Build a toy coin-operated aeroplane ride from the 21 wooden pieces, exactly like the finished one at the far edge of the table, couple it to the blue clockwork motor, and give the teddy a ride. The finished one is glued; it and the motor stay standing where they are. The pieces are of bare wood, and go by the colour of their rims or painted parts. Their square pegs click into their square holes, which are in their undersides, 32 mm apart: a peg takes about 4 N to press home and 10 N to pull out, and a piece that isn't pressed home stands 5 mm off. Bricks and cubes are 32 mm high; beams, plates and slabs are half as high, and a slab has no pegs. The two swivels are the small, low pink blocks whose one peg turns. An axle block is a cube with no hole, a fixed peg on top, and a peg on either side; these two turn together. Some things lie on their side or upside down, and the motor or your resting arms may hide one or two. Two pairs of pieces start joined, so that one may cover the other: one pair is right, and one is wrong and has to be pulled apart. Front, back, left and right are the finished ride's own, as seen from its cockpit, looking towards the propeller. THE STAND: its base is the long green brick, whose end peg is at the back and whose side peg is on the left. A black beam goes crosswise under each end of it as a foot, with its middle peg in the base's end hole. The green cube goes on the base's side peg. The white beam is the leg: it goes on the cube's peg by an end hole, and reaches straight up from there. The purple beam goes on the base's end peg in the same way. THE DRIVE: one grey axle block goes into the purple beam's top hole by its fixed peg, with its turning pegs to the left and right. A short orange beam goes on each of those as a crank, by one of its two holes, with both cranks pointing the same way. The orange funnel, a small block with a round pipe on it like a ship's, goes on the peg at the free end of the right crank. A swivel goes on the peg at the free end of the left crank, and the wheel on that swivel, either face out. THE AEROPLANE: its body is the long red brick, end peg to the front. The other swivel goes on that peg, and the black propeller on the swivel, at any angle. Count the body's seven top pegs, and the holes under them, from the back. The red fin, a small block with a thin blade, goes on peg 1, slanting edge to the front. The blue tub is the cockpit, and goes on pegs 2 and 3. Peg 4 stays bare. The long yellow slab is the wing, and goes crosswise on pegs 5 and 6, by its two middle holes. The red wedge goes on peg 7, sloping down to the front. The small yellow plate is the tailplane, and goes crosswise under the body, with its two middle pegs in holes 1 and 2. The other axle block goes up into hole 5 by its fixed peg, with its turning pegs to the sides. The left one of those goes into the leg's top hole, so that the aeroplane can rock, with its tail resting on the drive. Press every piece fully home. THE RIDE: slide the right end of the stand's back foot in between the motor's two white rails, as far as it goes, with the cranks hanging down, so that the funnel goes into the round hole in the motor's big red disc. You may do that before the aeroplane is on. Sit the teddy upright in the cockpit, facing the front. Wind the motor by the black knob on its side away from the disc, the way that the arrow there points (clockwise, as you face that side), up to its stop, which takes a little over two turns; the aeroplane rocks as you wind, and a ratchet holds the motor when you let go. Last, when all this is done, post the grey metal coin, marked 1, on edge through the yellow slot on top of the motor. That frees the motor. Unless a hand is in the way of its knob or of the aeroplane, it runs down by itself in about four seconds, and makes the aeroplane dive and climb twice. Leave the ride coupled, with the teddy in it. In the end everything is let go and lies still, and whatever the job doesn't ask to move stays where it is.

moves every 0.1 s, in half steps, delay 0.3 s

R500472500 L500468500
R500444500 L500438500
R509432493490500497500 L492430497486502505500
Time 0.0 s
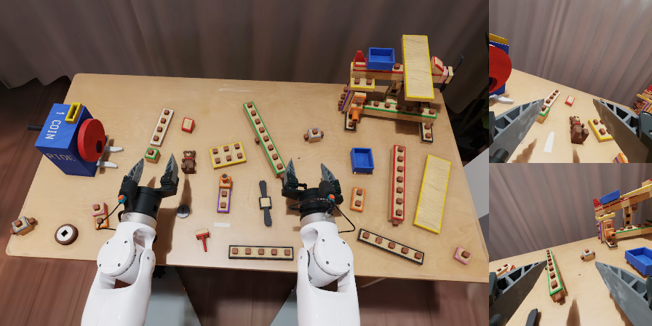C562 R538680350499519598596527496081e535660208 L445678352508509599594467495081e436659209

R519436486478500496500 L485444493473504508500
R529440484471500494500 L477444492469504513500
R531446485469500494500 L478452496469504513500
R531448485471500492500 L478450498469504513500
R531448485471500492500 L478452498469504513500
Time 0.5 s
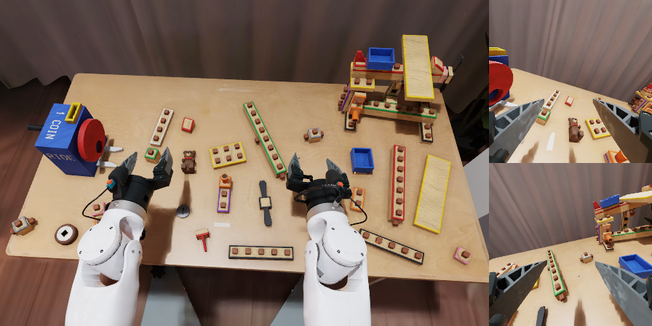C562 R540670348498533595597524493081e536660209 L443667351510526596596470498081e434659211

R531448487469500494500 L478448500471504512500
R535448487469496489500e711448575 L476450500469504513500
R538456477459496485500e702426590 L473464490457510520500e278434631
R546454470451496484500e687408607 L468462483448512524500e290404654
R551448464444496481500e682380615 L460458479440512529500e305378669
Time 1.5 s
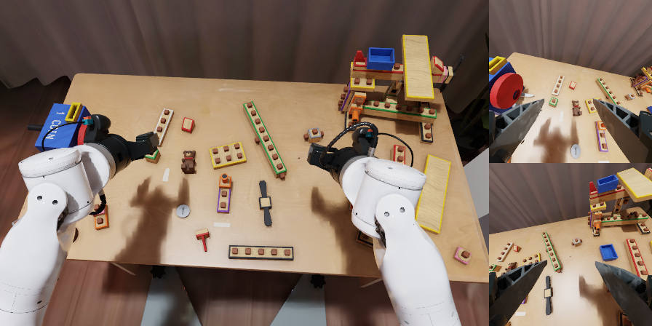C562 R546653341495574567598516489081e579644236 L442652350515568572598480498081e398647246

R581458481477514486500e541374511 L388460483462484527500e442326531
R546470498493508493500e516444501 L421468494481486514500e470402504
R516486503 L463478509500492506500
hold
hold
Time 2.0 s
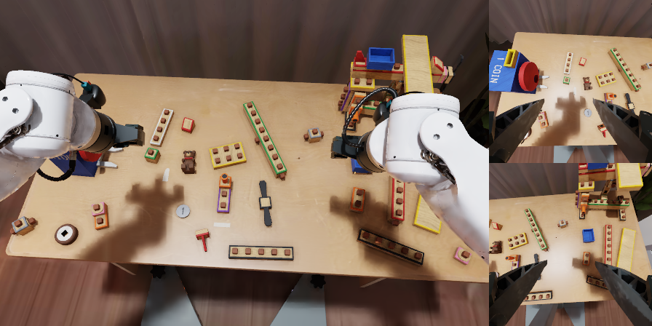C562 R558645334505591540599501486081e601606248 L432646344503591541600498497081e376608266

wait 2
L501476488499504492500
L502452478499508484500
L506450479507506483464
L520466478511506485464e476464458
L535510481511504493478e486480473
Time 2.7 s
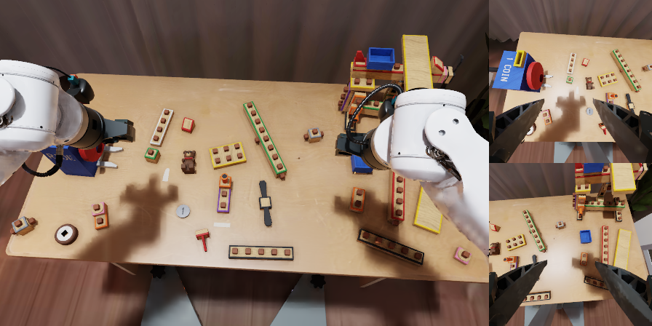C562 R559644334506591540599500485081e602604248 L430640342507592539600494496081e373603264

L539538491514500501495
L553558488512500503500
L537540489506502501500
L539540487506502501500
L542546495514498503500
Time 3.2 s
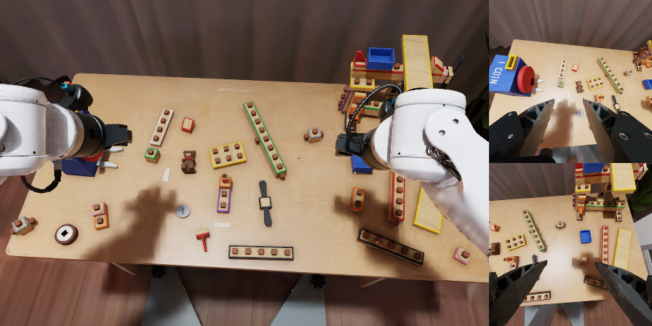C562 R559644334506591540599500485081e602604248 L437640340513585550599489494046e370599258

L559562483512502501500
L539544485
L539542487504502502500
L544546496512500503500
L559562483512502501500
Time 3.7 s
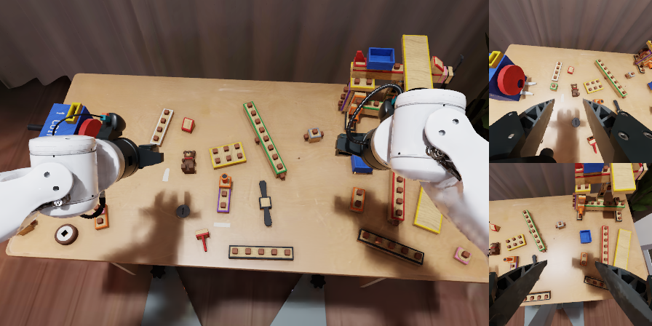C562 R559644334506591540599500485081e602604248 L448652338512580559599491493046e373607262

L537544485
L537544485504502500500
L542546495512498503500
L555564483512500503500
L539544485
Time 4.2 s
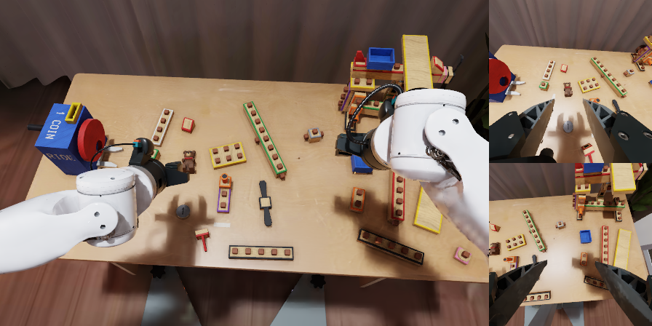C562 R559644334506591540599500485081e602604248 L457660339510572569600494493046e378616266

L535544487504500502500
L542546497512498503500
L557564483510500501500
L535544487
L533544487506500501500
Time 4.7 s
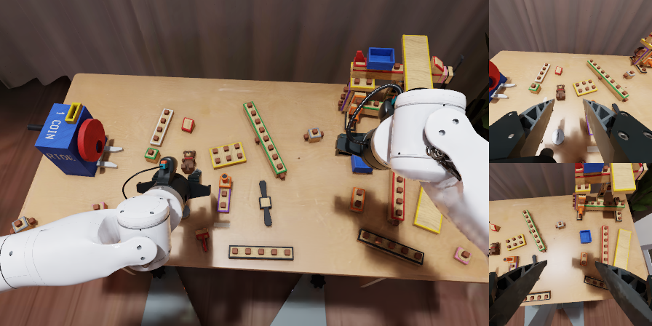C562 R559644334506591540599500485081e602604248 L468671338507564577600497493046e386626269

L536542495512498503500
L541552485508500503500
L533540491508500501500
L519528492
L515522493502498502500
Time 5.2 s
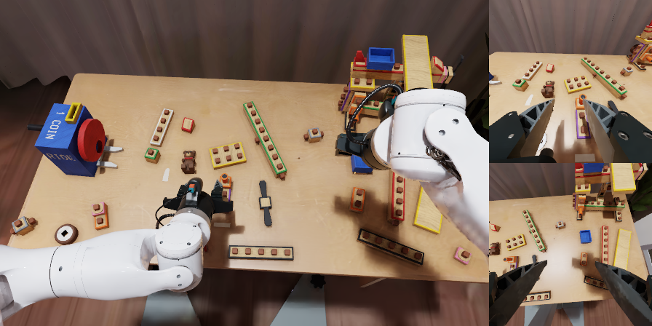C562 R559644334506591540599500485081e602604248 L477681336506557582600498494046e395635270

L518518497e521528484
L519522492502500500500e520530480
L513520493
L510516495502500500500
L512512497
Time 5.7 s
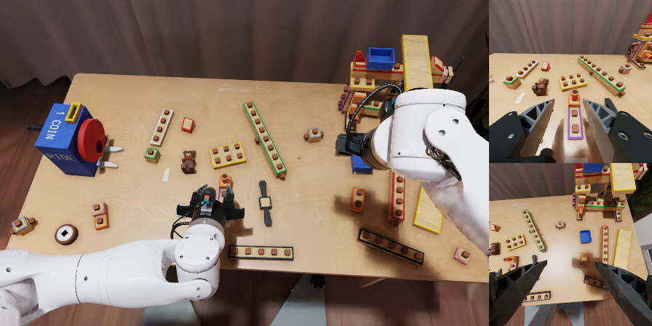C562 R559644334506591540599500485081e602604248 L482686335505552585600500494046e401640269

L512516495502500502500
L514514497e516524479
L508510495e510520479
L501508494
hold
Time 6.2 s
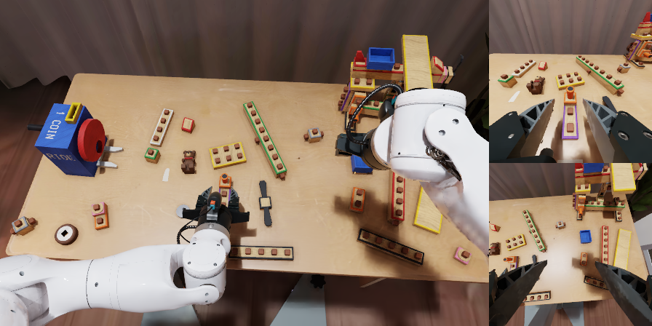C562 R559644334506591540599500485081e602604248 L484689335505550587600500494046e404643268

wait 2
L501512516
L500520530502500500500
L499516534
L500510530
L502508524e509508493
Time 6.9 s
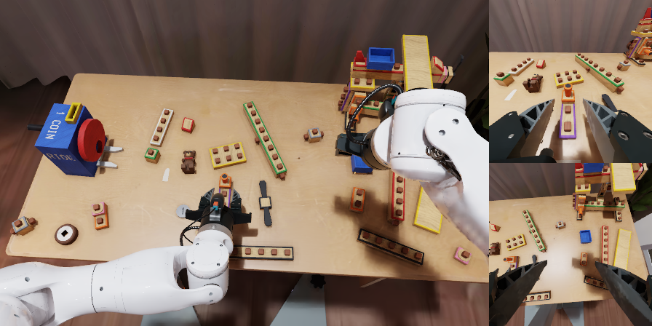C562 R559644334506591540599500485081e602604248 L485692336505550586600500494046e406646265

L500508520e507510489
L499512512
L499508510
L501506510
L501506512
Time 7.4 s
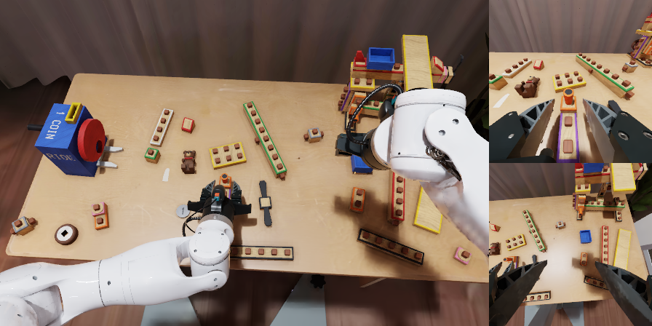C562 R559644334506591540599500485081e602604248 L485695343505549587600500494046e408647265

L501504516
L501500512
L500498506502500500460
L500498504502500500460
L500498502500500500468
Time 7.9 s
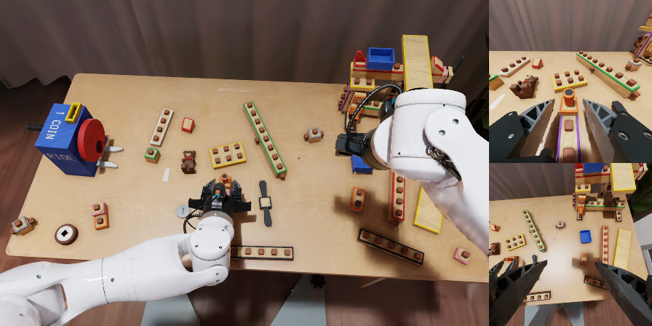C562 R559644334506591540599500485081e602604248 L485697345505550587600501494046e409647266

L502498502500500500486
L502498502500500500486
L500498502500500500486
hold
hold
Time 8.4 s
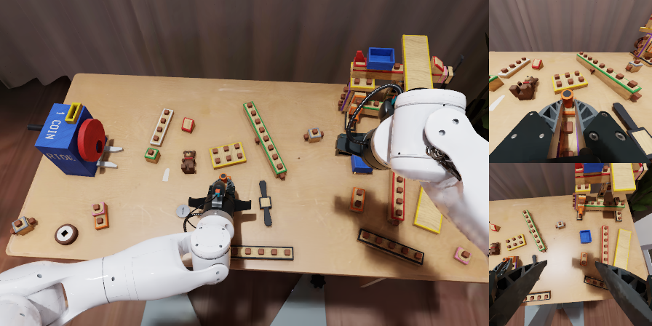C562 R559644334506591540599500485081e602604247 L485696345505549587600500494014e408647266

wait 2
R499476490501496508500 L500472500
R496454480503494516500 L500444500500502500490
R497442482507490517469 L505444510504516504490
R493446485507486515469e518458454 L507460515507528509490
R480478502513478507481e511472467 L503472516505534512490
R474506520520472500500 L505472516505536512490
R459528519518468499500 L503474518505536514490e458464505
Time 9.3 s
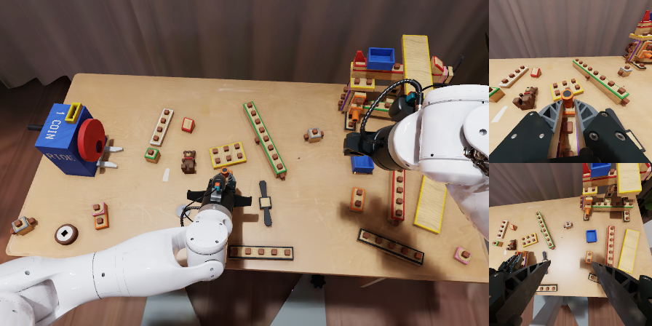C562 R556636331493590542599511492061e604600242 L487688346510549587599503486014e405644268

R459532517516470499500 L505472518507536513490e464466505
R457530518518468499500 L503472518507534513490
R457530518518468499500 L503472518507536513490
R457532518516468501500 L505474518505536514490
R455532520516468501500 L504474520505536514490
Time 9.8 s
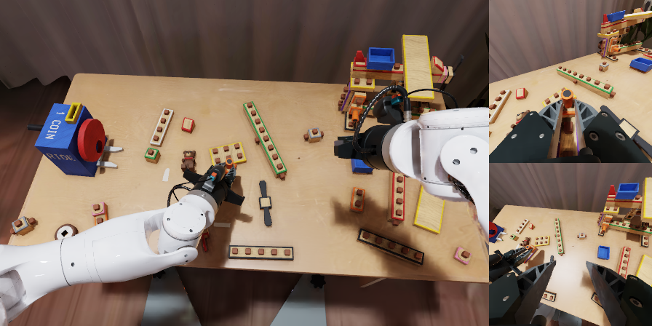C562 R547638337479581555597510523050e605599238 L489681350536548580586516452014e394633271

R458532522516470499500 L504472520507536513490
R455532520516470499500e497506512 L502472520507534513490
R455532520518468501500e497502514 L504474520507534513490
R460526521518468499500 L504474522507536513490
R460526523518470499500 L502474522507536513490
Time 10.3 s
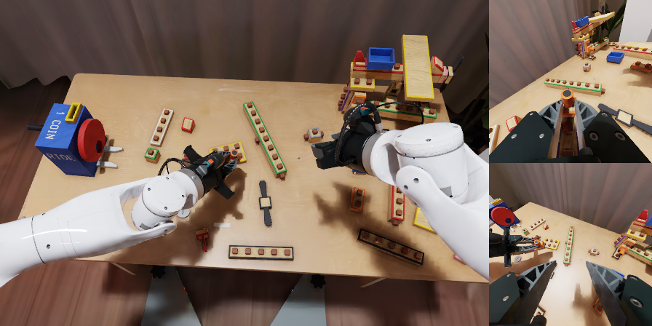C562 R536645343463571560586502551050e604604239 L492675353556550566562527427014e389622275

R458526524518470501500 L502472522507534513490
R458530522518468499500 L506472520505534514490
R458530524518470499500 L508472521507534513490
R456526524518470501500 L510470521507536513490e518480527
R456526524518468499500 L510474519505536514490e522482526
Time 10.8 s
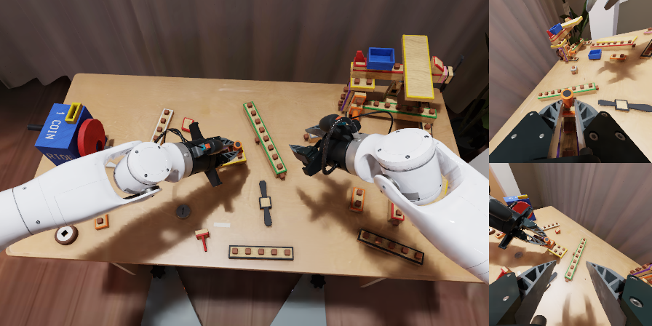C562 R527650348448561559570491571050e603606243 L494671355568555549534536413014e388614279

R458528524518470499500 L510470521507534511490
R458526524518470499500 L510472519507536511490
R458528524518468499500 L507478517505530510490
R460524523518470499500 L507480515505522508490
R473518516510482499500 L505490508502514506490
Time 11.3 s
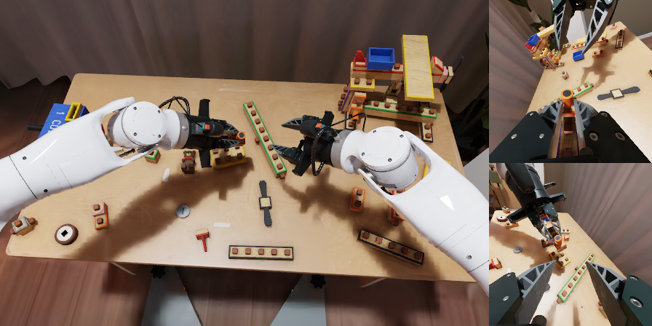C562 R516656354433552553548476585050e598612251 L496665359574562528499542409014e393608286

R477514514508486499500 L504496504502506502490
R477512514510484499500
R477514512508484499500
R481512510506488500500
R489508507504494500500
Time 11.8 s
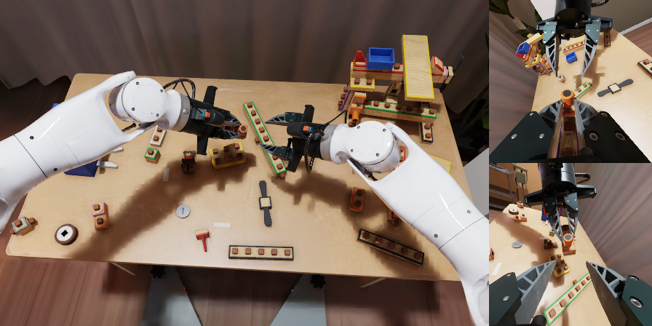C562 R508661359422546543528464589050e591616260 L497661361574565519484544411014e398605290

R490506505504494500500
R488506505504492500500
R486508505504490500500
R487508507506490500500
R491508507506492498500
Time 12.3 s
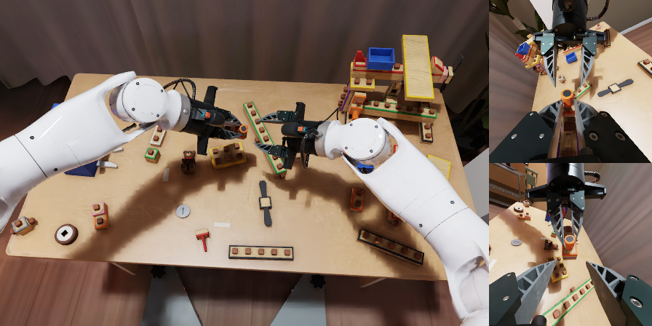C562 R505663360419544540522460589050e588618264 L497661361574565519484544412014e398605290

R494504502
R496502500
Re496510498
hold
hold
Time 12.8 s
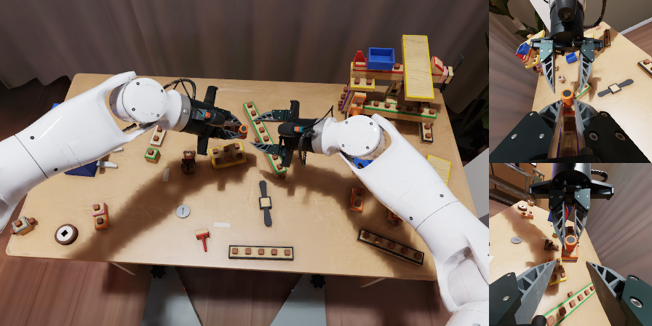C562 R503664361418543536516456588050e585619267 L497661361574564519484544412014e398605290

hold
hold
hold
hold
hold
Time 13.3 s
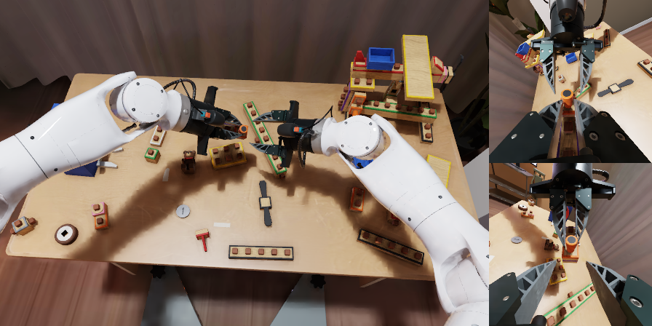C562 R503664361418543536516456588050e585620266 L497661361574565519484544412014e398605290

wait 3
R486508505494500500500
R477516508492500501500
R471512508492498503500
R476510506
R481508508
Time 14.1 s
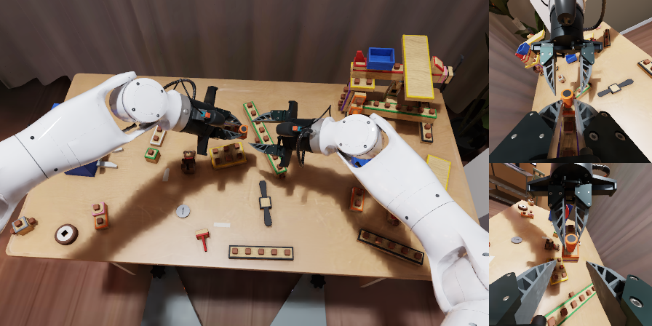C562 R501666362418545535516459590050e583620268 L497661361574565519484544412014e398605290

R484508505
R487506507
R490502505
R490502505
R488504505
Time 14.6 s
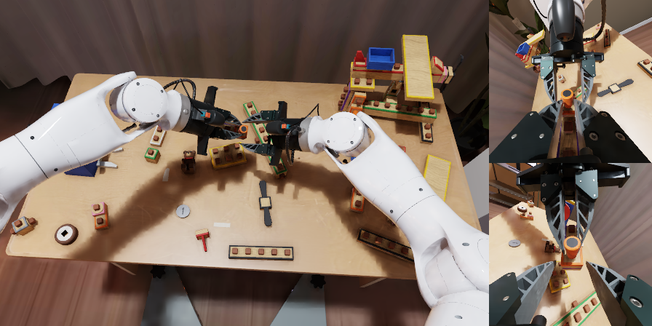C562 R497668363417545533515461591050e579622271 L497661361574565519484544412014e398605290

R488504505
R494502502500500500460
R500500502500500500460
R500498502500500500464
R500498500500500500470
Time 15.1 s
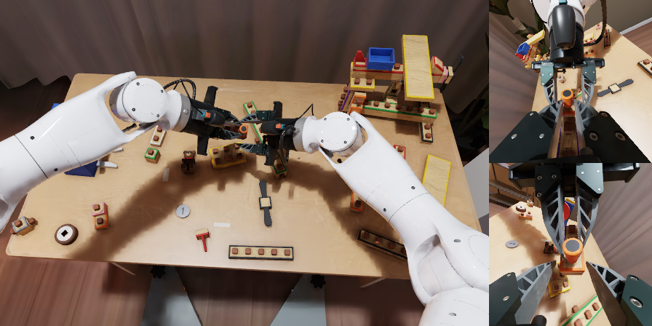C562 R494669364417545533515461591043e578622272 L497661361574565519484544412014e398605290

R500498500500500500471
R500498500500500500471
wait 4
L500496500
L500494498
L502492496
L502488496
L504488496
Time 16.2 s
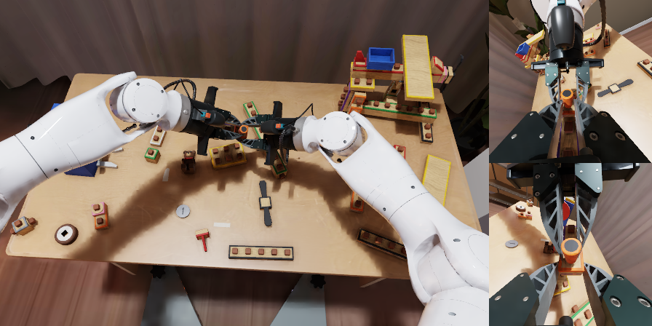C562 R494669364417545533515461591030e577622272 L497662361574565519484544412014e398605290

L505486494
L507478489
R502504502 L511468485
R504506504 L516456481
R506508503 L522446474
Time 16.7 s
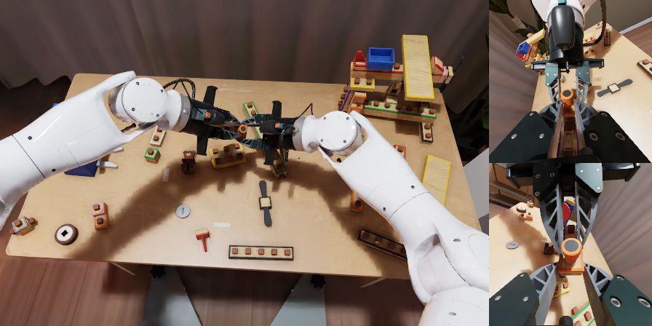C562 R494668364416544533515461591030e577622272 L497661360573566520485544411014e397604290

R504504502 L517462483
L500488496
hold
hold
hold
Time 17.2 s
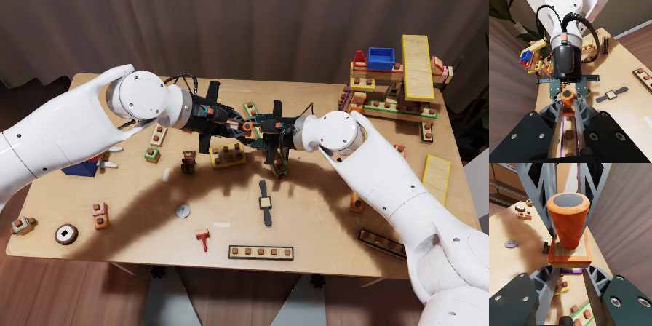C562 R494669365417545533516461591030e578622272 L499653357574564519484544412014e396602290

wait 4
R515498507496510500490
R529498516492520503490
R546496524488528503490
R554496528486534503490
R557498531488536503490
R557502529486536503490
R556510527486536505490
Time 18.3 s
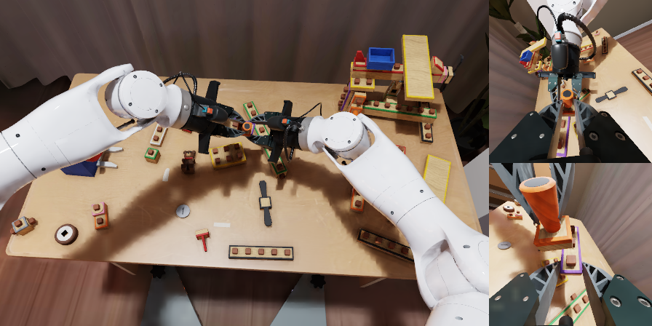C562 R502669369424547545533469589030e581622269 L499653357574565519484544412014e395602290

R557514529486536505490
R556522527484538503490
R554518528486536503490
R554520528486536503490
R557522529486536503490
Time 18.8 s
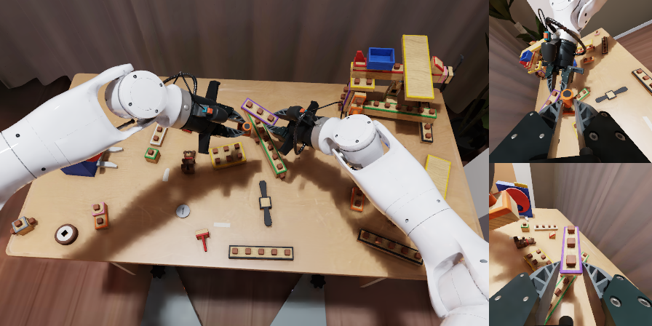C562 R516671376438551560559480578030e584623265 L499653357574565519484544412014e395602290

R554522528486536503490
R552524528486536505490e480524500
R553530530486536505490e474526504
R548536528486536505490
R527522516490522503490
